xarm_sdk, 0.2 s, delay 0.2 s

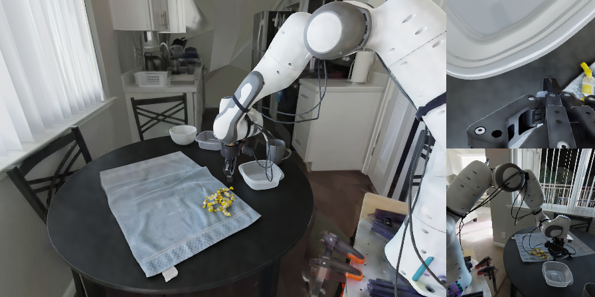R 616 -130 29, 0 1 -100, -32 95 1, 0. Camera 170 598 567, 50 -76 -42, -83 -55 0
arm.set_servo_cartesian([616.4, -129.7, 29.3, 179.5, -0.1, -161.6])
arm.set_gripper_position(0)

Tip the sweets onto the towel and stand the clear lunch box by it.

arm.set_servo_cartesian([646.1, -80.3, 42.6, 179.7, -0.2, -162.4])
